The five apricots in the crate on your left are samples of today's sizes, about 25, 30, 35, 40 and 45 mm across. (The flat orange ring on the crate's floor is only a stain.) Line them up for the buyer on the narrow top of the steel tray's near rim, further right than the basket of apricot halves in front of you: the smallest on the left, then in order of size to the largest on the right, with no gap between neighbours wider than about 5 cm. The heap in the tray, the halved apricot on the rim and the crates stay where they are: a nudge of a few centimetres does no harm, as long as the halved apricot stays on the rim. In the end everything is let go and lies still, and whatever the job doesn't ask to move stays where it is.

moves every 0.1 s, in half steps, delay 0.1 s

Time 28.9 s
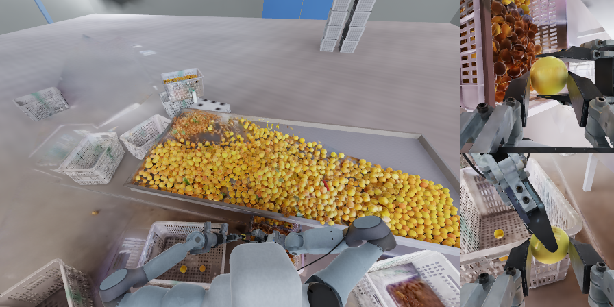C546 R509780347413542527529500596034e638686315 L512779347584550523554417483033e380721274

R500500500500500500493
R500500500500500500494 L502500500500500500504
R500500500500500500504 L500498500500500500525
L498498500500500500525
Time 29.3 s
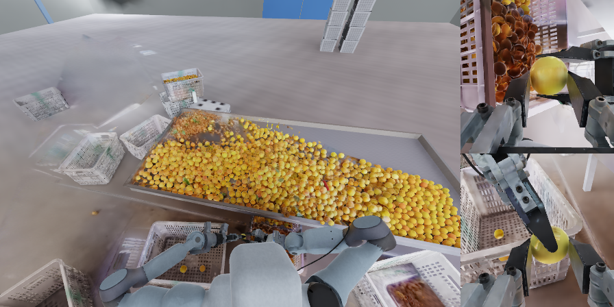C546 R509780347413542527529500596033e638686315 L512779347584550523554417483035e380721274

L486492497500498500522
L473486492500498500508
R518496495 L451480486496496504500
R535492491500504500500 L434478479493494509500
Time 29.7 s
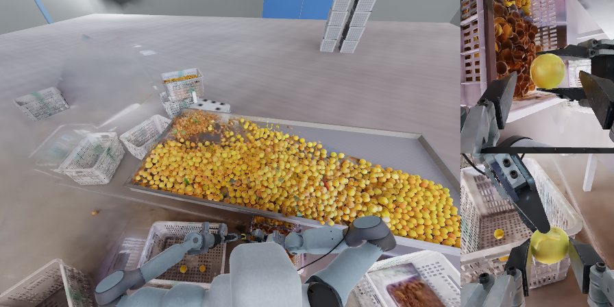C546 R509780347413542527529500596033e640686313 L508777346583550524554417484059e378717270

R561486485500510500500 L420484478489488519500
R576480476500512500500 L418494472486482525500
R598472475498518500500 L430500471484480525500
R612464476498522502500 L442508476484480525500
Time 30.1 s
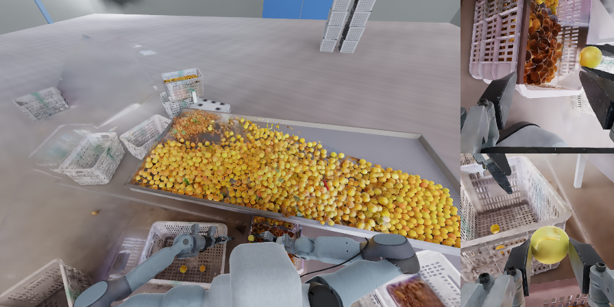C546 R524778343416543532535499594033e648689289 L492776341572563527566425499060e375703260

R613454483500526504500 L450516480484480527500
R624448491500530504500e426594207 L454518481482480527500
R634450492500534500500e409526282 L456526481482480525500
R628456490500530498500 L457534485484480525500
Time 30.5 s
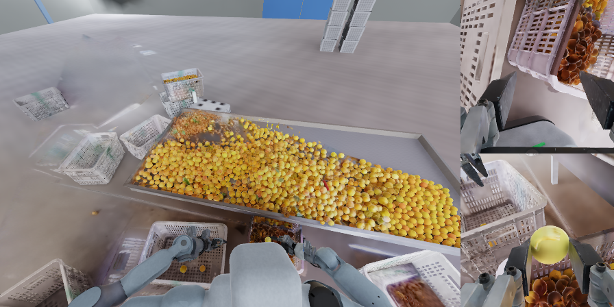C546 R551769339423543548554501584033e643708226 L479781337551581527579443522060e375699257

R622456489500530498500 L454548481484480525500
R624456491500532498500 L452556482484480525500
R624456491500532498500 L448576478482480525500
R624458493500532498500 L446588480480480524500
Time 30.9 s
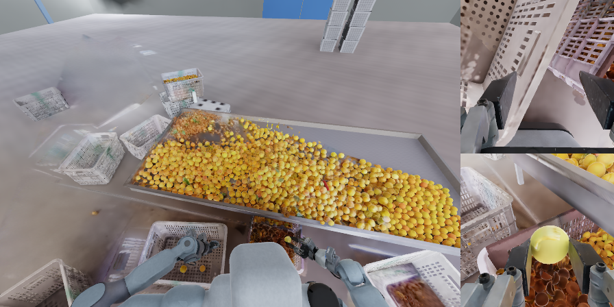C546 R572761337434543561568501573033e628706204 L470791334533591524583460538060e375703261

R628460496500534498500 L444600480482482523500
R628460498498534498500 L445604482484482521500
R631466504498534498500 L450606478483484519500
R631470508500534496500 L449608484485484519500e515562517
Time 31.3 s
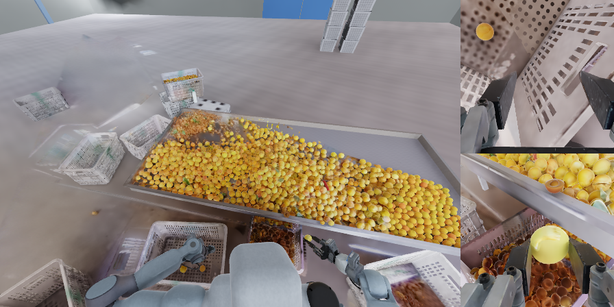C546 R598753336450544575584501555033e616703194 L459810330515597517582478552060e377713267

R632478516500534498500 L453610483485486517500e519564513
R632482522498534498500 L451612484485486517500
R629494536498534498500 L451610486487486517500
R624502547500532498500e530534526 L453612483489486515500
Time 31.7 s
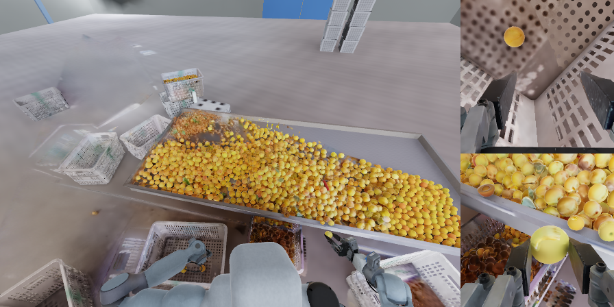C546 R624749340471546584595500533033e615705193 L450832328502600509579493561060e381725271

R604514550500528500500e539538533 L457602485489488513500
R588522554500524500500 L461594487491490513500
R562526548500516500500 L469576494495492508500
R547526543500512502500 L477564490494496506500
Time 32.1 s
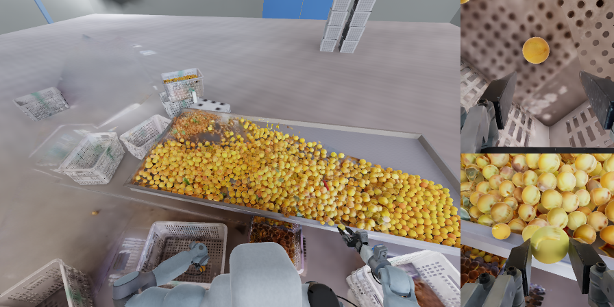C546 R645752350488546588599499514033e622710199 L444851326494600503574503567060e385734274

R530520530500508502500 L484544495e514526495
R518514521 L494530494e509520491
R507508510 L494514496
R502502504 L496506498
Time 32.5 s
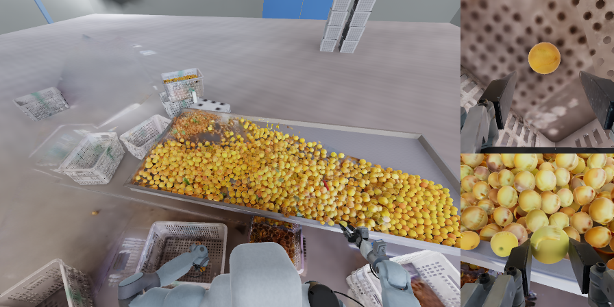C546 R651755355492546588600500509033e627712204 L441859325491600501573506568060e388739274

hold
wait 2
R500506502 L496516498
R500510502 L496532498
R498516500500502500500 L494544494
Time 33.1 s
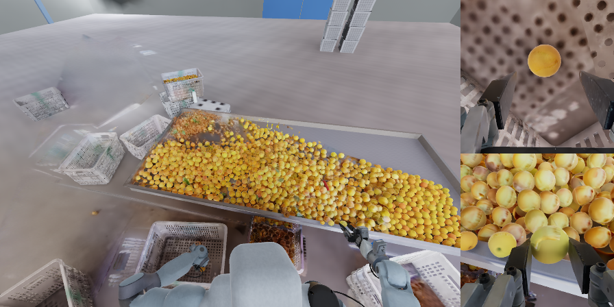C546 R651756356492546588600500509033e627713204 L441861326491600501573505568060e388740274

R498518500 L494550494
R496518500 L492544495
R498516500 L492538495
R502514500 L494526496500498500490
